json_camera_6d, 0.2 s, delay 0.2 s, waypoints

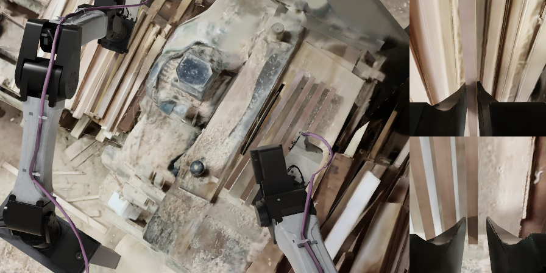R 142 129 1029, 21 -9 97, 86 49 -14, 25. L -221 -234 1323, 9 -6 99, 93 36 -6, 10. Camera 1392, 0 -29 -96
{"right": {"position": [0.142, 0.129, 1.029], "rotation": [0.460, -0.870, -0.180, 0.863, 0.485, -0.140], "gripper": 0.025}, "left": {"position": [-0.221, -0.234, 1.323], "rotation": [0.353, -0.931, -0.094, 0.931, 0.360, -0.064], "gripper": 0.010}}

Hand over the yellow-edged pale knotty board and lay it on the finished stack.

{"right": {"position": [0.143, 0.132, 1.035], "rotation": [0.461, -0.871, -0.168, 0.863, 0.484, -0.143], "gripper": 0.025}, "left": {"position": [-0.223, -0.227, 1.330], "rotation": [0.355, -0.931, -0.083, 0.931, 0.360, -0.062], "gripper": 0.000}}
